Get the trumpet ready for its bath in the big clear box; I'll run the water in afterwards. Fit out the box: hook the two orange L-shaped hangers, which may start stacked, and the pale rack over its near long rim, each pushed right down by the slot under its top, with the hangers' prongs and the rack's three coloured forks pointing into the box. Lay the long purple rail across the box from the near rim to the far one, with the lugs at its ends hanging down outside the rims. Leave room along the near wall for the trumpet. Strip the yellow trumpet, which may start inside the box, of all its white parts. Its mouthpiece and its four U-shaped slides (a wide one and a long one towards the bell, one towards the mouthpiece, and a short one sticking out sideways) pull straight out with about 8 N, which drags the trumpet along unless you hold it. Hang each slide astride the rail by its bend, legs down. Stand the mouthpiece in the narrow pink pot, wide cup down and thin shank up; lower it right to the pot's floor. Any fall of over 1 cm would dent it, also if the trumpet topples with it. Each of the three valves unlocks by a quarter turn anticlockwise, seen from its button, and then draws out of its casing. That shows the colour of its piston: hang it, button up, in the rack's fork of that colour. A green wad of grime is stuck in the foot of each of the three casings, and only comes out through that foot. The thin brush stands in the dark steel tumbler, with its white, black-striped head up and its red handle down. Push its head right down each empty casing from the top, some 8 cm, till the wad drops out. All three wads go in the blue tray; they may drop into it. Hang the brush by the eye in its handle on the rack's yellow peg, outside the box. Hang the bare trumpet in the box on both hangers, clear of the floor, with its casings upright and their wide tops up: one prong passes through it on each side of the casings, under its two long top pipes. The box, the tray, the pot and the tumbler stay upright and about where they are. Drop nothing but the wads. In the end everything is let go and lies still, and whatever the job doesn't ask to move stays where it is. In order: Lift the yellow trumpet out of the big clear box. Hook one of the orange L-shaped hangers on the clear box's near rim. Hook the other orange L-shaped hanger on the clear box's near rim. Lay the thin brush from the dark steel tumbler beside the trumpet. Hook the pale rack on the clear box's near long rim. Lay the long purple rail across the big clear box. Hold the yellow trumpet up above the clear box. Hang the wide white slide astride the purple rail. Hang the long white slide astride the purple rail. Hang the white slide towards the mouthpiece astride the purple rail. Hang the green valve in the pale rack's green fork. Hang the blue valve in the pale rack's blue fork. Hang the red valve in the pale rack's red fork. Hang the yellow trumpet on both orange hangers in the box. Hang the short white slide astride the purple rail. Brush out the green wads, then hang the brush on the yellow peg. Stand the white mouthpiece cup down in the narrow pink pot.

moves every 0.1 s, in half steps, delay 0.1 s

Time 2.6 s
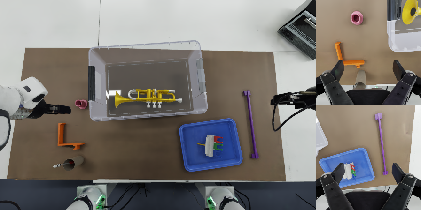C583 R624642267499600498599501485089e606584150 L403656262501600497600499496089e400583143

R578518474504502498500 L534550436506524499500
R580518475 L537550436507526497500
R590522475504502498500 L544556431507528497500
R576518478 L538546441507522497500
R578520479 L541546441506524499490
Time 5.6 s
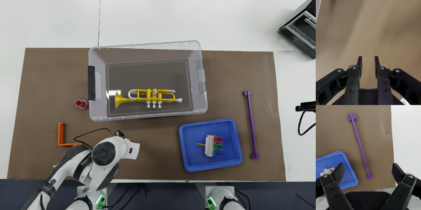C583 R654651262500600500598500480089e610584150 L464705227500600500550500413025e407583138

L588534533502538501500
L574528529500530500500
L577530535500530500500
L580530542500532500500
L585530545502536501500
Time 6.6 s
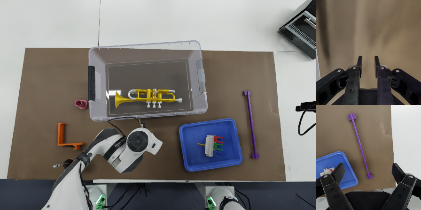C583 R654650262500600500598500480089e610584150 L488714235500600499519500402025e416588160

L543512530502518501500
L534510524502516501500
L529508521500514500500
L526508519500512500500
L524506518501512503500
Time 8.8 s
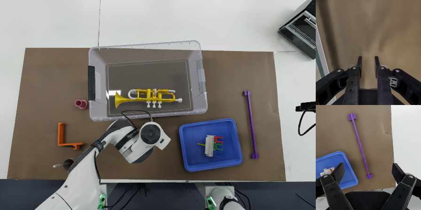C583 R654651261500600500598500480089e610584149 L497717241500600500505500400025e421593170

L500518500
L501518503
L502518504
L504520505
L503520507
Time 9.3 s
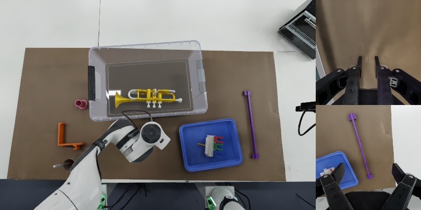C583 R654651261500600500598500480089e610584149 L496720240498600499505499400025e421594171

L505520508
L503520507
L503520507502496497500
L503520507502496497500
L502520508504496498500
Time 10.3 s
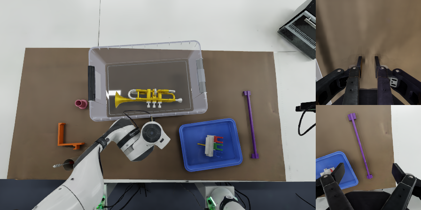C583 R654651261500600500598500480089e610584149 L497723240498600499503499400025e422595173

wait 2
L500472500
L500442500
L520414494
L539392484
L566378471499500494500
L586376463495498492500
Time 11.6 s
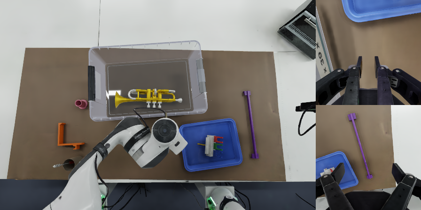C583 R654651261500600500598500480089e610584149 L518692236514598487495488401025e421594169

L547434511467514455500
L542440520465514454507
L540444526467514452507
L532446535467514452514
L524446540465514451508
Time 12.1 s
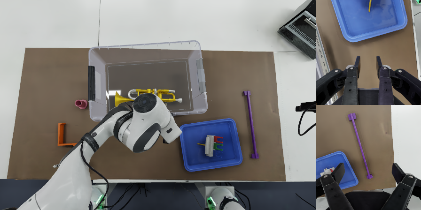C583 R654651261500600500598500480089e610584149 L523681240536587467480473406033e418597176

L515444547465514451515
L508442555466514449508
L493436569468512453518
L484432580469510456511
L477434583478506467527
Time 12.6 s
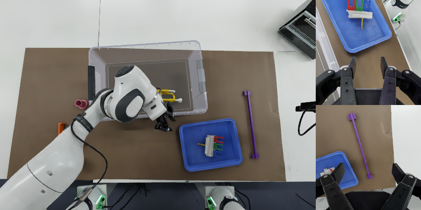C583 R654651261500600500598500480089e610584149 L520673249551570450465463414053e415604188

L475440584486502477517
L478444574491500485516
L478476564494498491518
L473510561495494497515
L465540561496490502514
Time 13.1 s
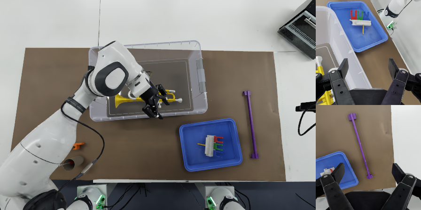C583 R654651261500600500598500480089e610584149 L511666264557561445460462417087e412615199

L476538544496492502500
L473538542496486507500
L468538546496480509500
L460542555496472514500
L471532545497474512500
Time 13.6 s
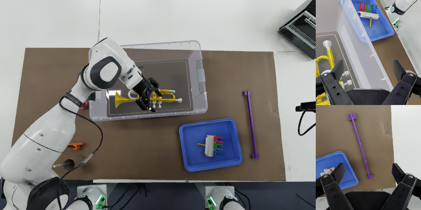C583 R654651261500600500598500480089e610584149 L505674272559561447466459415089e411619203

L472538546497472512500
L472546546497470515500
L466556552495468518500
L475544539496474514500
L477550540496472514500
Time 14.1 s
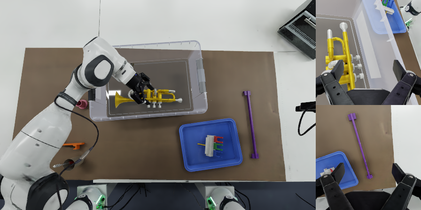C583 R654651261500600500598500480089e610584149 L497681282561566455483456412089e409620204

L477558543497470515500
L476566544496468517500
L480554535496472514500
L489550528498480511500
L495546523498486506500
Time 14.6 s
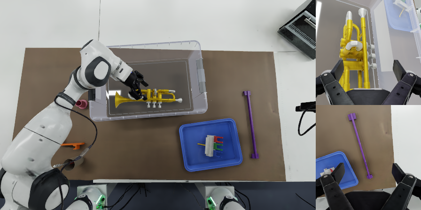C583 R654651261500600500598500480089e610584149 L491693290562570463499454411089e408622205

L499542521500488504500
L503540518500490504500
L503534518500490504500
L504526517501492503500
L505520518501492503500
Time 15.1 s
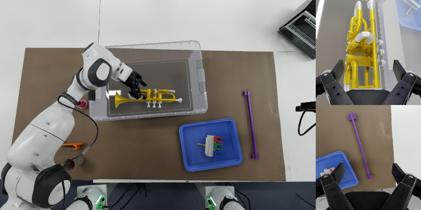C583 R654651261500600500598500480089e610584149 L490699292561570464502453412089e407625207

L504518519501492503500
L504518519502492504500
L506518520502492504500
L507514519502494504500
L509508515502494501500
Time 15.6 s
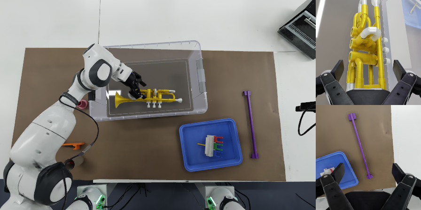C583 R654651261500600500598500480089e610584149 L489703293561570464503453412089e407626208

L509504515502494501500
L511502512502494501500
L511500512502494501500
L510500511502494501500
L511500509
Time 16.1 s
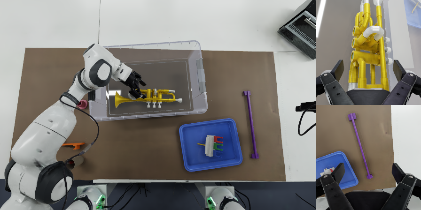C583 R654651261500600500598500480089e610584149 L489703294562571465504453412089e407627208

L508500505
L508500503
hold
hold
hold
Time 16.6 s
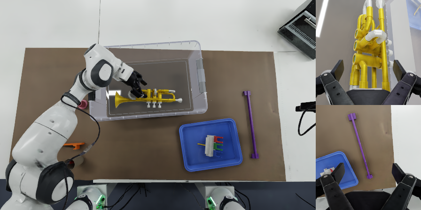C583 R654651261500600500598500480089e610584149 L490703295562571466506453412089e408627208

hold
L509514494
L519526486
L520526484498502499500
L523528479
L522524481
L519522481
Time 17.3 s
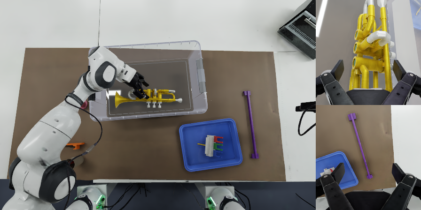C583 R654651261500600500598500480089e610584149 L493707294562571466506453412089e409629208

L513516484
L511512483
L510510485
L511512483
L514514483
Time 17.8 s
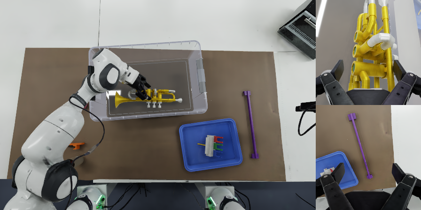C583 R654651261500600500598500480089e610584149 L495710293561571466506453412089e410629209

L514516483
L513512484
L509508487
L505504489
L502502489
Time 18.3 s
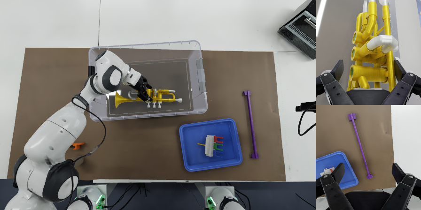C583 R654651261500600500598500480089e610584149 L497712291561571466506453412089e411630209

L501500491
L501500491
L500498493
L499496494501500498460
L499494494501500498460
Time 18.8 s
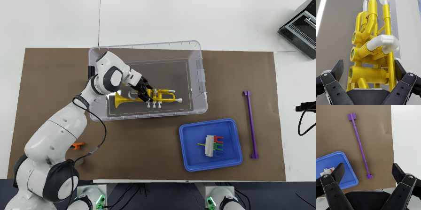C583 R654651261500600500598500480089e610584149 L498713291561571466506452412089e411630209

L496492495501502498460
L491500499503502499460
L491500499502502501460
L491500499502502501460
L491500499
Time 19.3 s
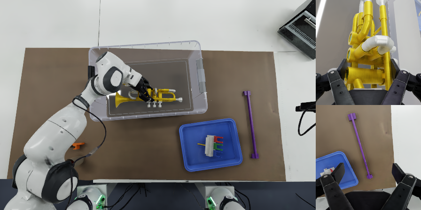C583 R654651261500600500598500480089e610584149 L499712290562570465506452412077e411629208

L491500499
L491500499
L491500499
L493500500
L493500500
L496500500
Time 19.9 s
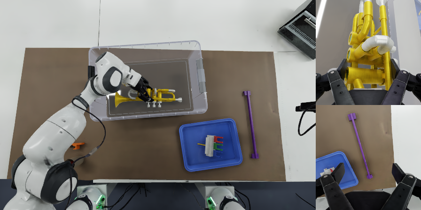C583 R654651261500600500598500480089e610584149 L498712290562570466505453412077e411628208

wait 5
L496472500
L496442500
L498414499
L508386498
L518356490498496496490
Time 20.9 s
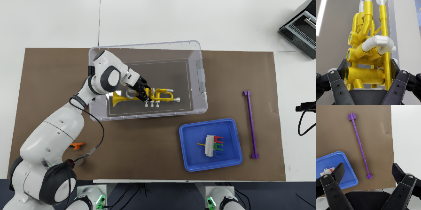C583 R654651261500600500598500480089e610584149 L495710291560572466505454411077e410627207

L524336482496494495490
L526320471495490497490
L528354471493490496490
L529350462493488493490
L529346455491486492490
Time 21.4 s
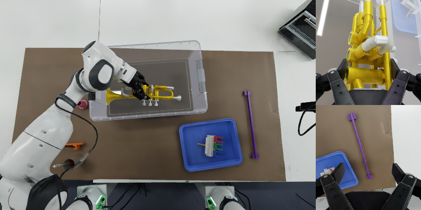C583 R654651261500600500598500480089e610584149 L493689289559574468506457410077e409617201

L529330447489484491490
L529356455491486492490
L528348449491484492490
L530342446492484490490
L531370456490486489490
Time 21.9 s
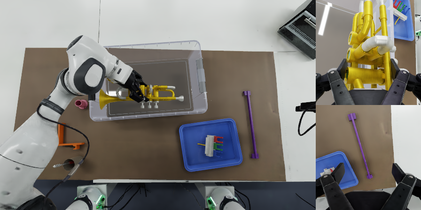C583 R654651261500600500598500480089e610584149 L493667283560575471511457411077e407606192

L529356447492484490490
L528346442492484490490
L530370453492486490490
L528356442493484488490
L529348433493480488490
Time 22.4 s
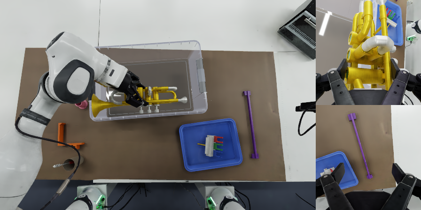C583 R654651261500600500598500480089e610584149 L493651276561575473515457411077e406598183

L529372445493482488490
L524366425492480490490
L522362410492478490490
L524382396493474488490
L522404385495472490490
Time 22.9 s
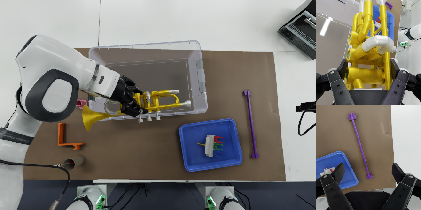C583 R654651261500600500598500480089e610584149 L493635266563574478521456413077e406591170

L521428397497474491490
L519466408498474492490
L519492419499472490490
L521500435498474489490
L521514442500476488490
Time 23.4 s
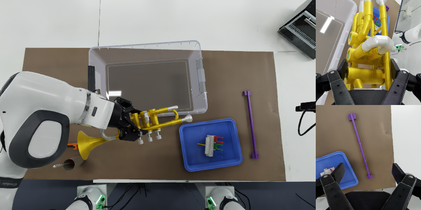C583 R654651261500600500598500480089e610584149 L492632249565574483530455416077e407584148

L519520448500478488490
L523524450503480488490
L526502464504484486490
L532504466506486487490
L533508467506486487490
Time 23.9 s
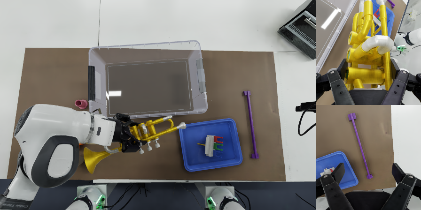C583 R654651261500600500598500480089e610584149 L490646239565575488538453420077e409583134

L537520464506486487490
L537504472506488487490
L536508473506488487490
L536510473506488487490
L536520473507488485490
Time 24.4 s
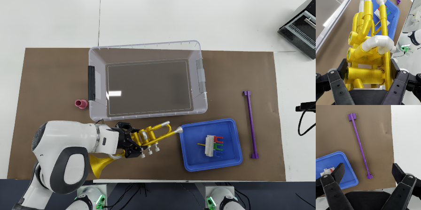C583 R654651261500600500598500480089e610584149 L489659233566575491542454422077e409584127

L537504479506490487490
L537508479506490487490
L536510481506490487490
L539520480506488487490
L539504484506490487490
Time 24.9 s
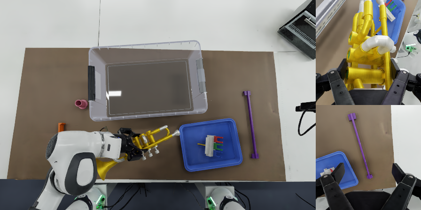C583 R654651261500600500598500480089e610584149 L488673228566575494544454423077e410584124

L539508484506490487490
L540510486504490486490
L540522486506490487490
L541506491505490489490
L543514492503492488490
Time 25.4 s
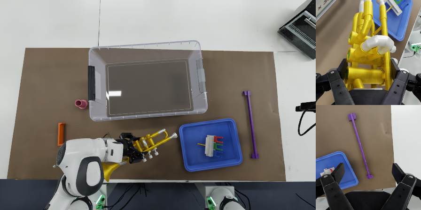C583 R654651261500600500598500480089e610584149 L487686223566575497547455424077e410584124

L547520494503492488490
L550528496501490487490
L549520501501492487490
L552516505501492487490
L554508509501494487490
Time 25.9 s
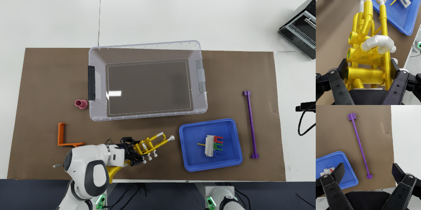C583 R654651261500600500598500480089e610584149 L486698218566575499549456425077e410584125

L555504511501494487490
L556500512500494488490
L555494514499494487490
L555488514499494487490
L554484516500494488490
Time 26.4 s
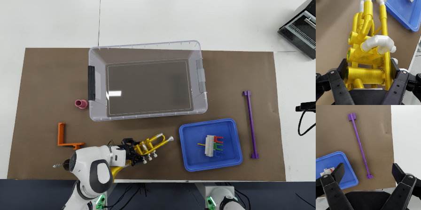C583 R654651261500600500598500480089e610584149 L486705216567575500550456425077e411584130

L554482516500494488490
L554482516500494488490
L555482514501494487490
L556478517501494487490
L556474517500494488490
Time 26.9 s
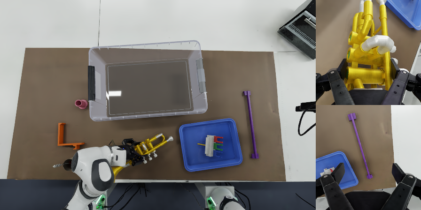C583 R654651261500600500598500480089e610584149 L486709216567574501550456426077e411584133

L555468519500494488490
L555464519500494488490
L556464520500494488490
L556464520500494488490
L550466518501496491490
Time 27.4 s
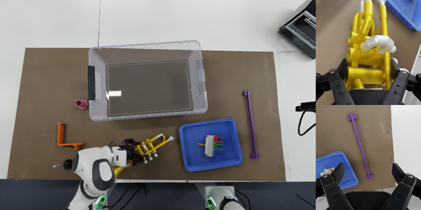C583 R654651261500600500598500480089e610584149 L487709216568573501550455426077e411584134

L537476517500498493490
L518488512
L505498508
L498502503
L494502501
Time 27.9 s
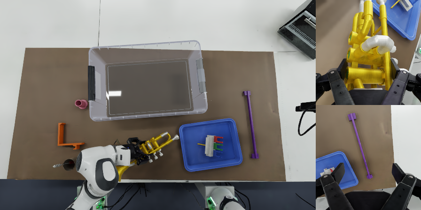C583 R654651261500600500598500480089e610584149 L493705218571571502549454426077e411584135

L494500501
L494496501
L496496500
L497496501
L498498499
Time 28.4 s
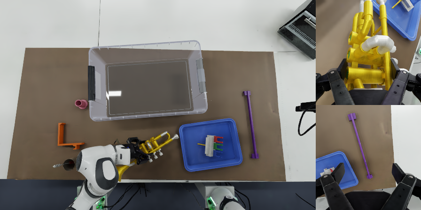C583 R654651261500600500598500480089e610584149 L493706218571571502550453427077e411584136

L498498499
L498504499
L499510497
L498516496
L498520496
L498526496
L499530497
L500534496500502500490
L500532496
L502532497
L504528498
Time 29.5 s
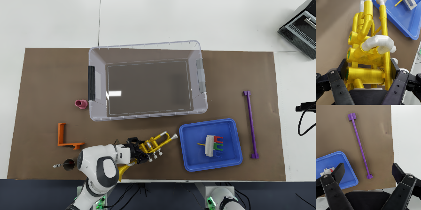C583 R654651261500600500598500480089e610584149 L492709218570571502551452429077e411584139

L506528499503504499490
L506526499504504500490
L507526500506504499490
L507526500506504499490
L507522500504504498490
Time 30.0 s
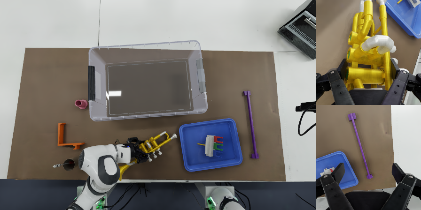C583 R654651261500600500598500480089e610584149 L492712217570571502551452429077e411584142

L507516500
L507512500
L506510502504504500490
L504510500504504500490
L504510500504504500490
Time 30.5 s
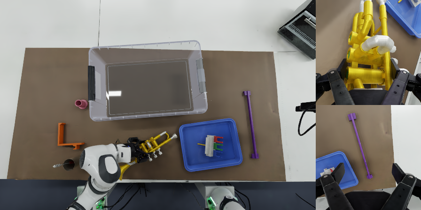C583 R654651261500600500598500480089e610584149 L492713218571571501550451429077e412584144

L504510498
L504508498
L503506499
L500504500
L498504499
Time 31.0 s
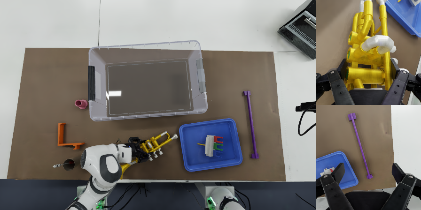C583 R654651261500600500598500480089e610584149 L493714218571571502549453427077e412584145

L497504498
L497504498
L497504498500500500514
L497504498500500500513
L497504498500500500513
L495506497499502502509
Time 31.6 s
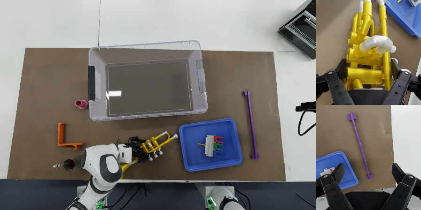C583 R654651261500600500598500480089e610584149 L494713218571570502549453427089e412584145

L494508494
L493508493
L494508491
L493508493
L493508493
L494506494
L496504495
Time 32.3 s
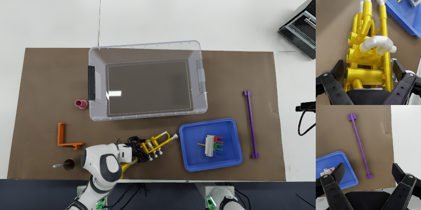C583 R654651261500600500598500480089e610584149 L493714218571571502549453427089e412584145

L488474497
L476448496
L469422497
L462398497
L450390492
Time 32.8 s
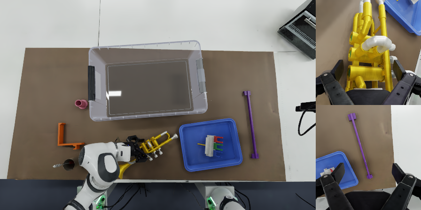C583 R654651261500600500598500480089e610584149 L491711219570571499547452426089e411584142

L445392486503496502500
L425418483507504512500
L409442482509510520500
L410462485508512522500
L408472488506514523500
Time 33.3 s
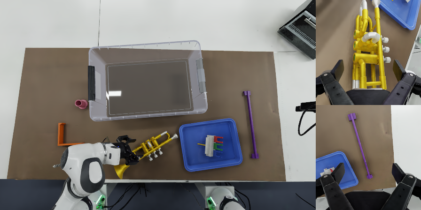C583 R654651261500600500598500480089e610584149 L480699219565576498546458422089e409584126

L407478490507516526500
L420478491506514523500
L419478493508514524489
L416478494509516527489
L428476494508514522490
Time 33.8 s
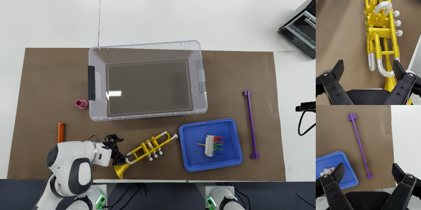C583 R654651261500600500598500480089e610584149 L463699219550586493542469415084e410585120

L424476496508514524486
L418476497509518527487
L432476499509516523487
L428476501508516524485
L422478502510520525487
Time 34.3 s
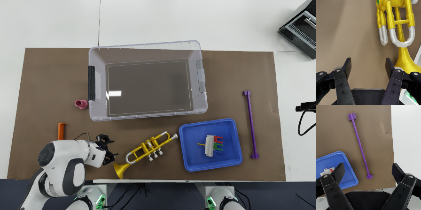C583 R654651261500600500598500480089e610584149 L447701218533594491536479409065e411585118

L430478502509518523487
L427480503508518524484
L420482503509520527487
L428482504508518524488
L424482503510520525490
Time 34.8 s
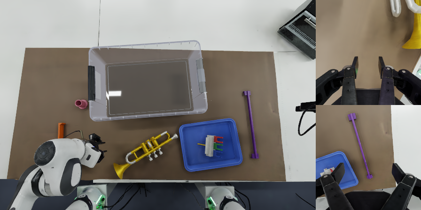C583 R654651261500600500598500480089e610584149 L432702220515599491528487405040e412586117

L419486505510520528491
L424486503509518527491
L419490505510518528500
L416494505510520528500
L416496508512520526500
